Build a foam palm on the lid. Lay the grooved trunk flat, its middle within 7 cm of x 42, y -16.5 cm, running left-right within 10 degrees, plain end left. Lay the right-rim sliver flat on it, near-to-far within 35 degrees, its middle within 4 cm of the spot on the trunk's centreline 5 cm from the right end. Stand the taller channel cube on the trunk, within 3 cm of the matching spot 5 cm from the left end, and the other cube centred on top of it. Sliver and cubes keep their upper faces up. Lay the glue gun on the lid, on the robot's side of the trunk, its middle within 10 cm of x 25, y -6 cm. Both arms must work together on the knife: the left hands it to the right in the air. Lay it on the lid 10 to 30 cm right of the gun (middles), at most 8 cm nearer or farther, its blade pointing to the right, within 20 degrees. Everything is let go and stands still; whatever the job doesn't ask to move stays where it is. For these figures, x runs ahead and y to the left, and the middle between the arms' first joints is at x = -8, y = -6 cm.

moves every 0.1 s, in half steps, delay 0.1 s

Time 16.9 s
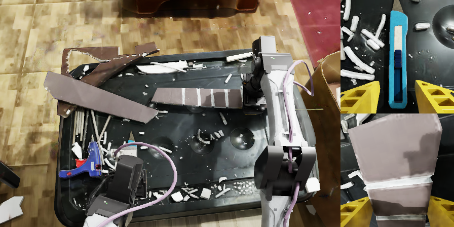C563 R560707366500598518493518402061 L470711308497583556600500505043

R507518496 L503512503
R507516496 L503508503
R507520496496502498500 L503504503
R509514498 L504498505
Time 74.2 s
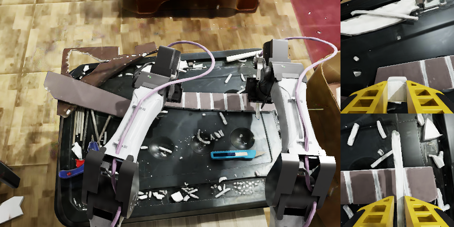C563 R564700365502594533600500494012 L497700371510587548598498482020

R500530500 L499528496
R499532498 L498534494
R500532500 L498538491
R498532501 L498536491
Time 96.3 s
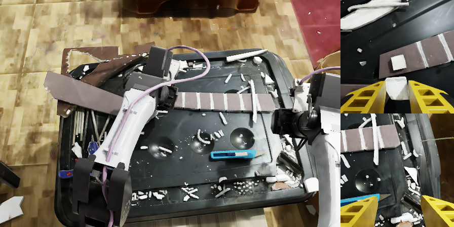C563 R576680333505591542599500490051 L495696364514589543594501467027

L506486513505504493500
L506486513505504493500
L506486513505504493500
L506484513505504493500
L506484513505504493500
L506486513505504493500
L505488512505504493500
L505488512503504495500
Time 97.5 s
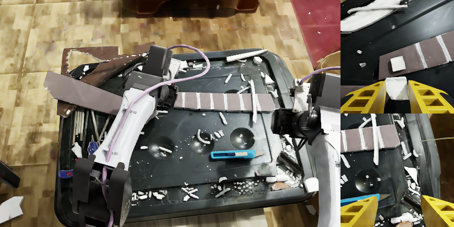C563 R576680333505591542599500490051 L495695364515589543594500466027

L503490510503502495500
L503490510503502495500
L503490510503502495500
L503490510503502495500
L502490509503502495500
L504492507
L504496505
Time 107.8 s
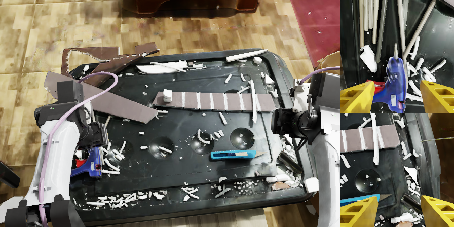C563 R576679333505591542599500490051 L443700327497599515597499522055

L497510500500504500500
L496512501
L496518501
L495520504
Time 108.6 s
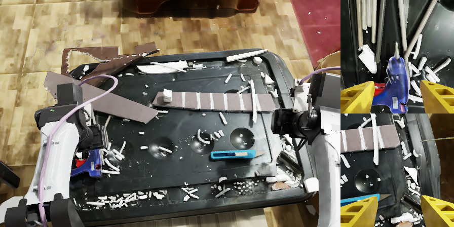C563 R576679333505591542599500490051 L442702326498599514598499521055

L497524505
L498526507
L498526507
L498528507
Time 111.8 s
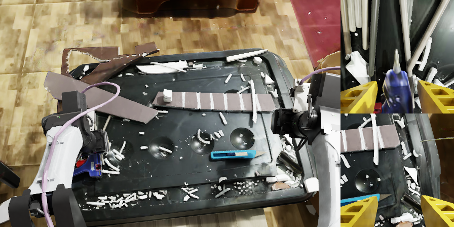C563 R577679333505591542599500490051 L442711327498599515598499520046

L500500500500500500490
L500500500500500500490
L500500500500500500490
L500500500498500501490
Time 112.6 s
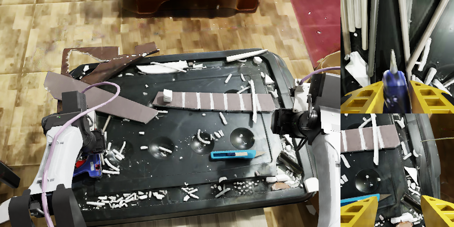C563 R577679333505591542599500490051 L442711327498599515598499520029

L500464500498500501505
L518434500
L537408503501498502500
L562420502
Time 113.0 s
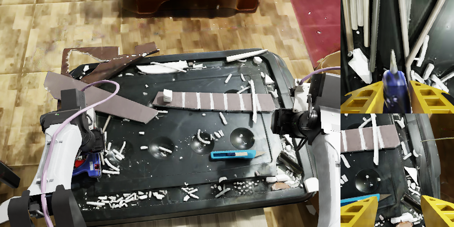C563 R577679333505591542599500490051 L443708327498599513598499520029

L585440496503494500500
L592458488501492502500
L559462489503490503500
L553462494507488505500
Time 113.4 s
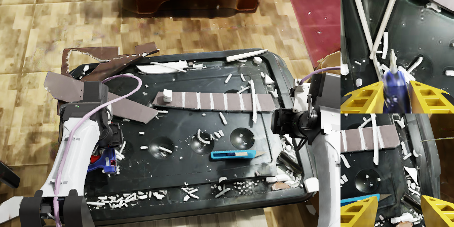C563 R577679333505591542599500490051 L457703327500599512598498517029

L557462499508488504500
L571462500510488505500
L559462502510490502500
L559462505510490502500
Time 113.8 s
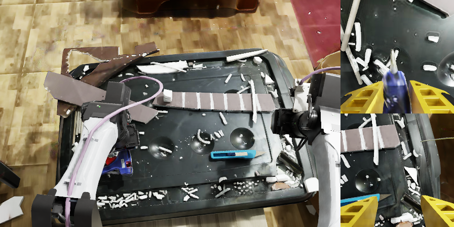C563 R577679333505591542599500490051 L467703326499599511598499519029

L560466506508488504500
L573468506508488504500
L559476502505490503500
L558484500504490505500
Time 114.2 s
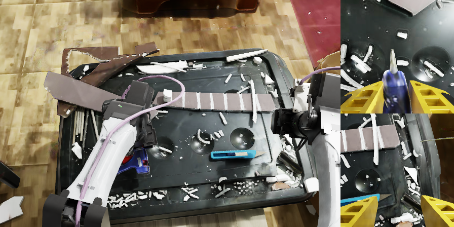C563 R577679333505591542599500490051 L479701327499599514598498520029

L558488500502488506500
L572486504502488506500
L558484503504490505500
L558484500503490503500
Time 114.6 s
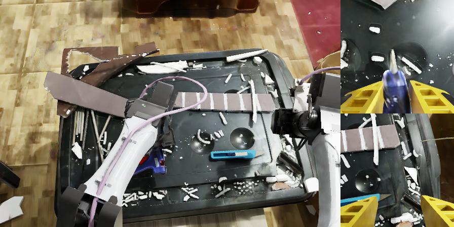C563 R577679333505591542599500490051 L490701327499599514598498521029

L558486498504488505500
L571486503504488505500
L578498499504490505500
L567506498503490503500
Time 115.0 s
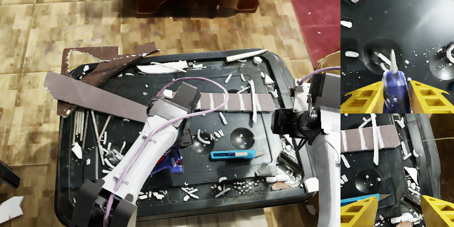C563 R577679333505591542599500490051 L502701327498599514597498523029

L541508499504490505500
L524512503504490505500
L516510507505490503500
L515510511508492504500
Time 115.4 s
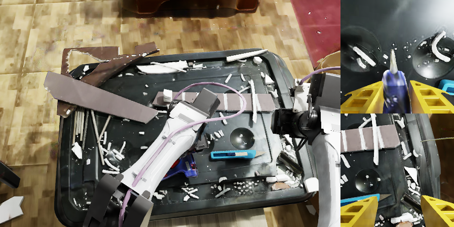C563 R577679333505591542599500490051 L509706325497599512597499525029

L516508510508494504500
L512510508507496502500
L507510505505496503500
L501514504504496505500
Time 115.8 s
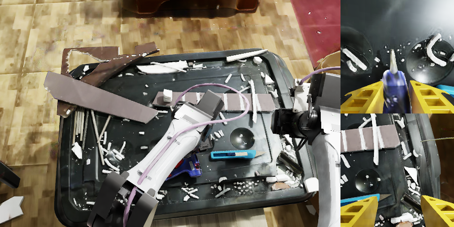C563 R577679333505591542599500490051 L512708326498599514597498526029

L501518502502496506500
L500518500502496506500
L499512498502496506500
L499504498504498505500
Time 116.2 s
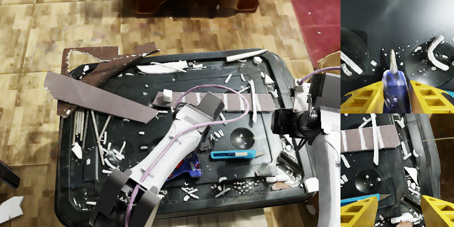C563 R577679333505591542599500490051 L512710326498599514596499527029

L499500498504498505500
L499498498504498505500
L497498497502498506500
L497498497502498506500
L497498497502498506500
L497498497502498506500
L497498500504498505500
hold
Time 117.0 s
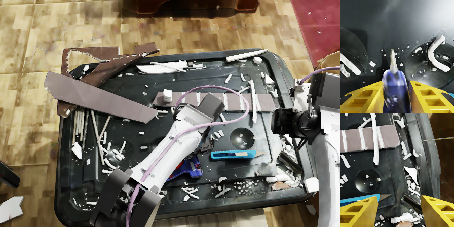C563 R577679333505591542599500490051 L512711326497599514596499527029

hold
hold
L497498497
L497500497
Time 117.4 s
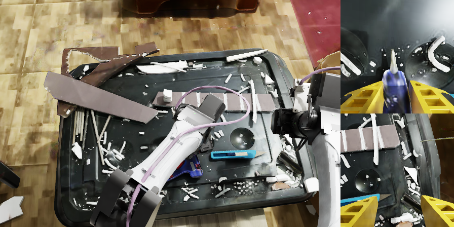C563 R577679333505591542599500490051 L512711326496599515596499527029

L497498497
L497498497
L497498497
L497498497498500501524
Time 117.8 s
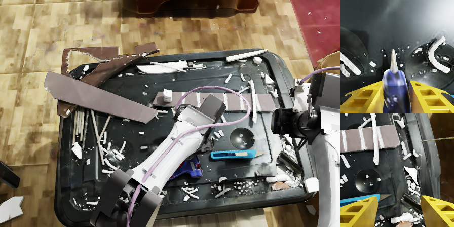C563 R577679333505591542599500490051 L512711327496599515596500528029

L497498497498500501524
L499496498500500500515
L499496498
hold
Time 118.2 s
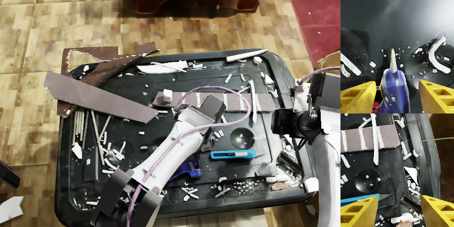C563 R577679333505591542599500490051 L512711326496599515596500528052

L499496498
L499480498
L499462498
L500438497510512499500
L503414500520522499500
L496398498530532498500
L485392495533538498500
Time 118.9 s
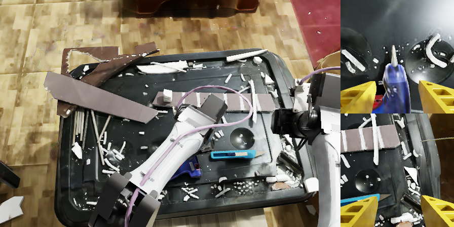C563 R577679333505591542599500490051 L512705326496598520598499521052

L472404492534540500500
L469416497536542499500
L465422499537542500500
L464420501538544499500
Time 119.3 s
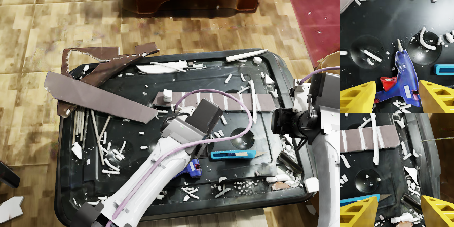C563 R577679333505591542599500490051 L508694322500595532600498505052

L461414507540544498500
L462412508540544498500
L471424509534538497500
L485438507529534497500
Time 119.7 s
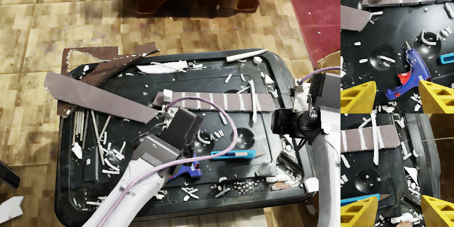C563 R577679333505591542599500490051 L500684320507589545599499486052

L499458508520526496500
L508472509513518494500
L511478509510512494500
L509478511509508492500
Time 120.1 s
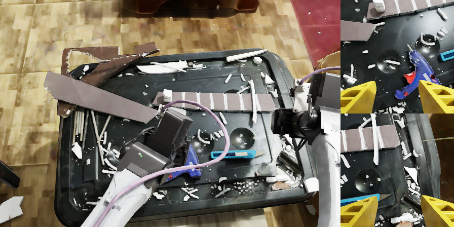C563 R577679333505591542599500490051 L498681320511586550597502476052

L508478509509506492500
L508476509508506491500
L508478509508506491500
L506478508508506491500
L506478508508504491500
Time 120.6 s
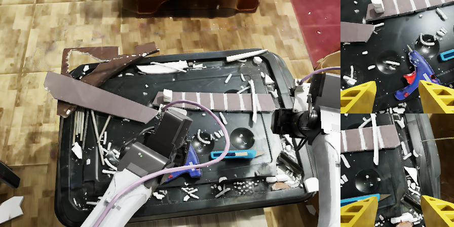C563 R577679333505591542599500490051 L498681320511586550597502476052

L506478508508504491500
L506476508509504492500
L508476509509504492500
L506476508508504491500
L506476508508504491500
L506476508509504492500
L506476508509504492500
L506476508508504491500
L506476508508504491500
L506476508509504492500
L506476508509504492500
L506476508509504492500
L506476508509504492500
L508474509508504491500
L506478508506504492500
L505484506505504493500
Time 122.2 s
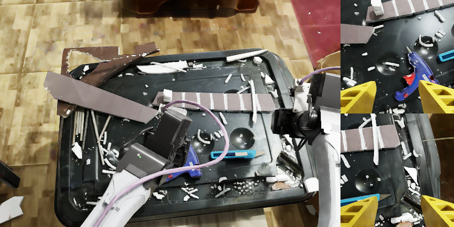C563 R577679333505591542599500490051 L499680320512585552597501475052

L507486505505504496500
L505488503505502496500
L504488505
L504488505
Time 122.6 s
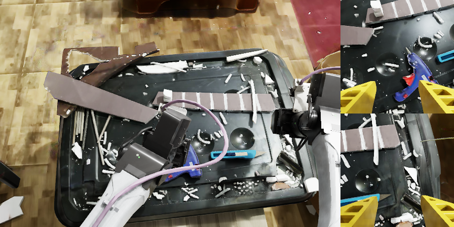C563 R577679333505591542599500490051 L499679321513584552597501475052

L503490503
L503490503
L503490503
L504490502
L504490502
L504490502
L504492502
L504494502
L504494502
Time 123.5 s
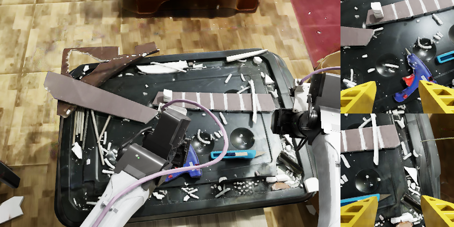C563 R577679333505591542599500490052 L499679321514584553597500475052

L503494503
L503494503
L504494502
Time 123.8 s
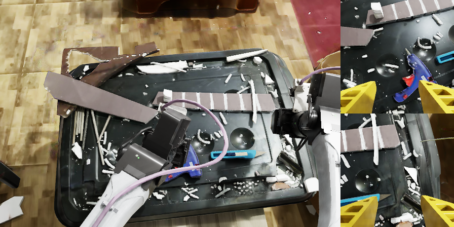C563 R577679333505591542599500490052 L499679321514584553597500475052

done
